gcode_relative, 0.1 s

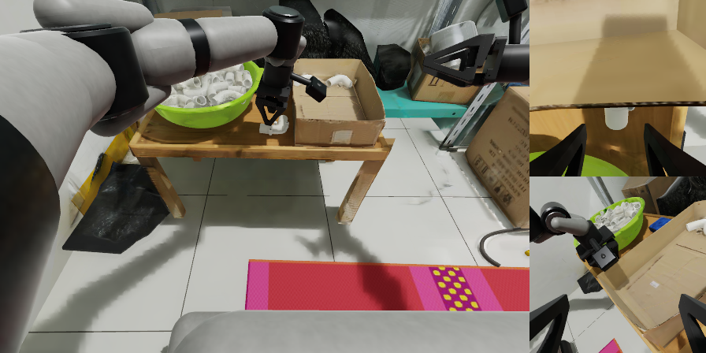R 543 -241 201, 46 86 -21, 74 -50 -44, 89. L 608 47 54, 9 12 -99, -98 17 -7, 46. Base. Camera 66 59 399, 70 0 -72, 0 -100 0

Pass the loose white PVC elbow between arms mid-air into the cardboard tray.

T1 G91 G1 X0.0 Y0.0 Z0.0 A0.0 B0.0 C0.0 S89.1
T2 G91 G1 X0.2 Y1.7 Z-7.0 A0.0 B0.2 C-0.1 S45.5
